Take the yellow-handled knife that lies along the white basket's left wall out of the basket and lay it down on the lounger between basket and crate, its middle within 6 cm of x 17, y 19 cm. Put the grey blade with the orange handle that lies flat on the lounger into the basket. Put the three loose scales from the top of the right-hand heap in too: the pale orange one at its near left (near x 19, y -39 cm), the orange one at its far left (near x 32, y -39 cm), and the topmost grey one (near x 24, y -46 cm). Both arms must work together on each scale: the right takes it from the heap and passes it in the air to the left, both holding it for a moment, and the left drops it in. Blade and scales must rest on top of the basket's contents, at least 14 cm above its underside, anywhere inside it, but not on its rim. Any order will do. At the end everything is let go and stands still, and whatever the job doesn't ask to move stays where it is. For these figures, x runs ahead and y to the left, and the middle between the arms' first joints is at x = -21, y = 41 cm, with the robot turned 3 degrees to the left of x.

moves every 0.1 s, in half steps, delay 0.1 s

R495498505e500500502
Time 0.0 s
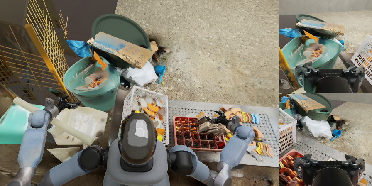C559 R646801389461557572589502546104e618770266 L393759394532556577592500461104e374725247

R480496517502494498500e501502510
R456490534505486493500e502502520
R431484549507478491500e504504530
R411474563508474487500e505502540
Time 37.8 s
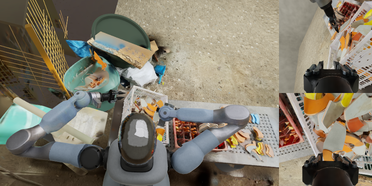C559 R546788386502586550405487527033e626690331 L483751397580547538474584452033e365707300

R444510491502490504490 L561504507518526516500
R444514491502492502490 L569504504518528516500
R457514491 L557502505516524512500
R467512494 L545502507511518511500
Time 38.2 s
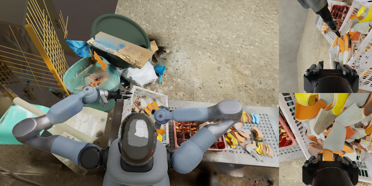C559 R536792383499586551404486523033e621691338 L496752398581552528456585470033e369703314

R480506500 L525500505507510505500
R484504502e495514511 L519500504507508505500
R484502504e495516511 L521500504507508505500
R482504500 L524500501507510505500
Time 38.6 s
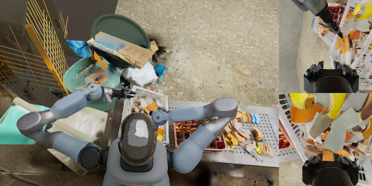C559 R534794383499586551404486523033e618692342 L500753398580553526452584476033e371702320

R484502502 L519500504506508503500
R486502502 L515498504504506503500
R486502504 L514498502504506503500
R486502504 L514500502504506503500
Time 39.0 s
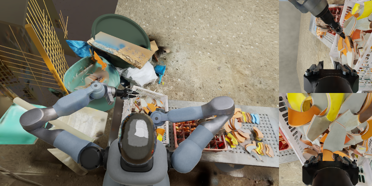C559 R533795382500586551404486523033e616693344 L504753398580555524448584481033e373700324

R486502504 L514498502504506503500
R488500503 L510498503
R490498503 L504498502
R490496503e504510500
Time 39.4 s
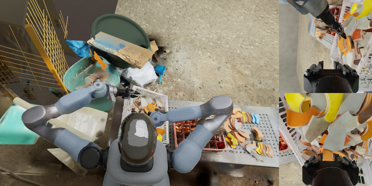C559 R532795382500586551404486523033e615694345 L506753399580556522447583484033e375700326

R490496503e504510500
R494498503
hold
hold
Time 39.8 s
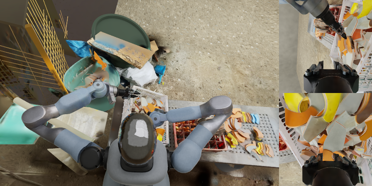C559 R531795382499586551404486523033e615695345 L506753399580556523447583484033e375700326

hold
hold
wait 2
R500500500500500500516
R502500500500500500516
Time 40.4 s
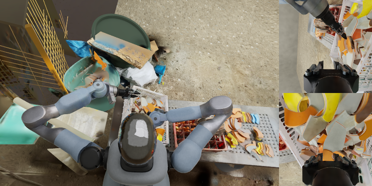C559 R531795383499586551404485522033e615695345 L506753399580556523447583484033e375700326

R502500500500500500514
R500500498500500500505
hold
hold
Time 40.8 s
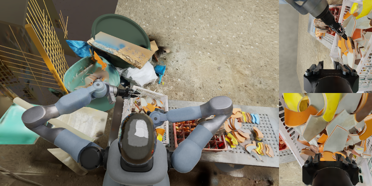C559 R531795383499586551404485522047e616694344 L506753399580556523447583484033e375700326

hold
R500456484
R500410468
R496378470
R497378476
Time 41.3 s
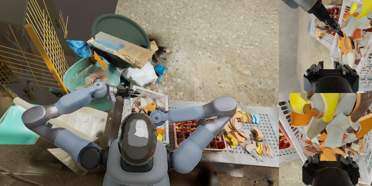C559 R531781377499587550404486523047e618689340 L506753399580556523447583484033e375700326

R496376480
R498376482e511424444
R497424492e505442461
R499468506506500501500
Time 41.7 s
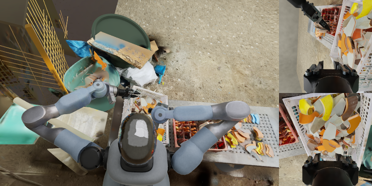C559 R531760374499586551404485522047e620679333 L506753399580556523447583484033e375700326

hold
hold
R502500504498502502500e503502496
R510502513495510507500e509504491
R521508528489524511500e516510484
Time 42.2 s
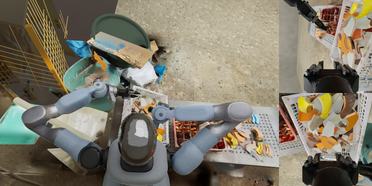C559 R531760374498586550405483525047e622678330 L506753399580556523447583484033e375700326

R538512544482536518500e521514477
R551516558479548525500e530520468
R567516572478558531500e534524462
R582520581476566535500e537528455
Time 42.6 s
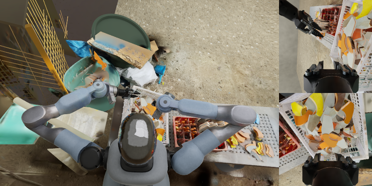C559 R540763384496592538420474555047e627682324 L506753399580556523447583484033e375700326

R606522590477576539500e538534449
R631528597477584543500e539538443
R659536596479588547500e539542437
R688544590483594546500e538544431
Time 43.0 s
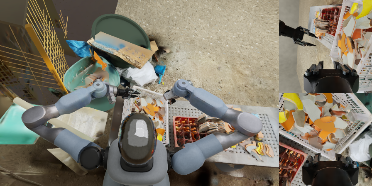C559 R563768401484595528472469591047e634689313 L506753399580556523447583484033e375700326

R717552576485598544500e534544429
R743562557487600544500e528546430
R768574530491600539500e523548427
R786586496492602533500e519548425
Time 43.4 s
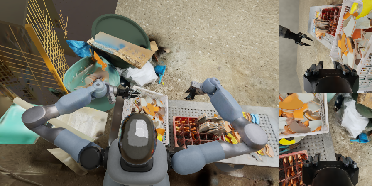C559 R607779414475590535545479587047e640698299 L506753399580556523447583484033e375700326

R787594459493598529500e513546428
R781596426493594525500e510544432
R767596395494588519500e506540437
R740594372494580515500e503536441
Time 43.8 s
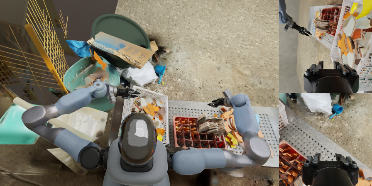C559 R662797402484588546591495541047e643707285 L506753399580556523447583484033e375700326

R709586360493572511500e500530448
R675570366495562507500e499526456
R636558379495548505500e498526464
R597542404496536502500e497520472
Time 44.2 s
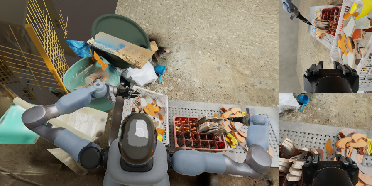C559 R697812375499589546600502499047e643712276 L506753399580556523447583484033e375700326

R556522445498522500500e498510484
R521510475498508500500e499502494
R506500497
hold
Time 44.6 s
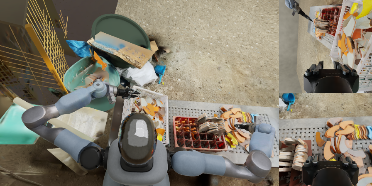C559 R704814368503589545599503489047e643714273 L506753399580556523447583484033e375700326

hold
hold
hold
hold
hold
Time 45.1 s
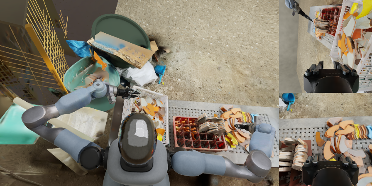C559 R704814368503589545599503489047e643712277 L506753399580556523447583484033e375700327

R501528512504500500500 L513512505
R501556522 L525522507
R507568507498498496500 L529528505
R512574497495498495500 L527532507
R510582497498500496500 L529534509
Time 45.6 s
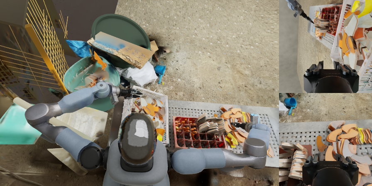C559 R703824376502586551599504490047e642708293 L511756400580555523447583485033e378700331

R506576501498500498500 L527532507
R503568512502498498500 L527530505
R506566517 L527530507
R504564514502500498500 L525530505
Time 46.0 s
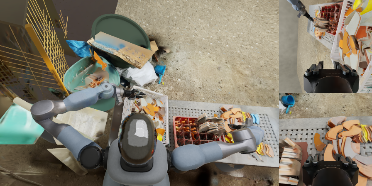C559 R703838379502585552599503490047e640715307 L517761402580555523447583485033e381701337

R505538509 L514522502
R504530503 L512518503
R505526509 L513516505
R499530512 L512516503
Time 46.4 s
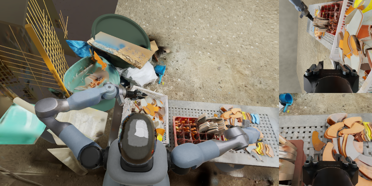C559 R704846381503585553599503490047e637724312 L520765403580555523447583485033e383702340

R503524508 L508514503
R504518503 L508514501
R502516504 L506512501
R501514506 L506512501
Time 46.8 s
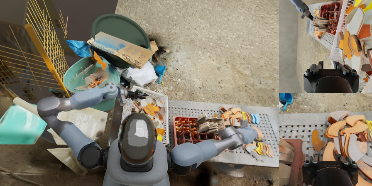C559 R704850382503585553599502490047e634732314 L522766403580555523447583485033e385703342

R500514504 L506510501
R500514504 L506510501
R502512504 L506508501
R502506502 L502508500
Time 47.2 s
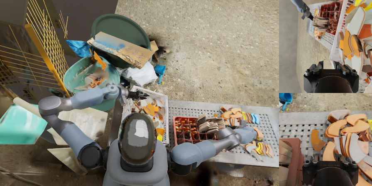C559 R704852383503585552599502490047e633735315 L523767404580555523447583485033e386703343

L500506500
L500504500
L500504500
L500504498
hold
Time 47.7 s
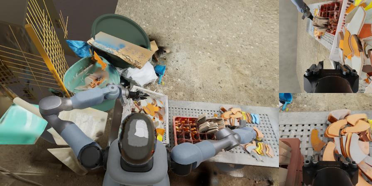C559 R704853383503585553599502490047e633737315 L523768404580556523447583484033e386703343

hold
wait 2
R500500500502500500495
R500500500502500500495
R500502500500500500494
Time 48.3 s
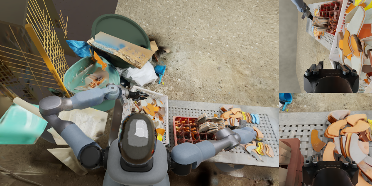C559 R704852383503585553599502490044e633737315 L523768404580556523447583484033e386703343

R500502500500500500494
R498500502500498500494
R496500502500498502494
R498500502500500500494
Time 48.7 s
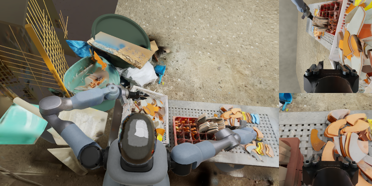C559 R704852383503585553600503490038e632737315 L523768404580556523447583484033e386703343

R500502500500500500494
R498500500500500500495
R502502496500500500507
hold
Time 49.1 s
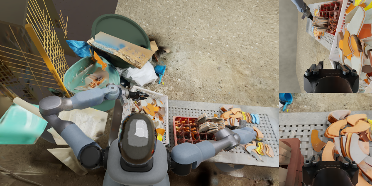C559 R704852384503585553599503490037e632738315 L523768404580556523447583484033e386703343

hold
hold
hold
R498486500
R498472498
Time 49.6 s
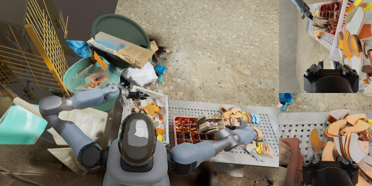C559 R704851383503585553600503491037e634733314 L523768404580556523447583484033e386703343

R501456492
R501450488
R498436484
R496424480
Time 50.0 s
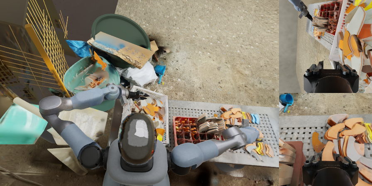C559 R704842381503585553600502491037e638721309 L523768404580556523447583484033e386703343

R495410476
R491404477
R490398481
R488396483
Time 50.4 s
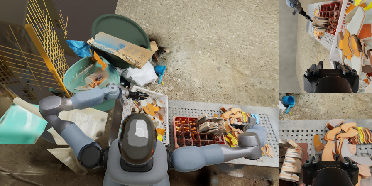C559 R705822373504586550600501491037e642710290 L523768404580556523447583484033e386703343

R488434501506502503500
R489460524510502503500e498532452
R490480521506500503500
R496498502
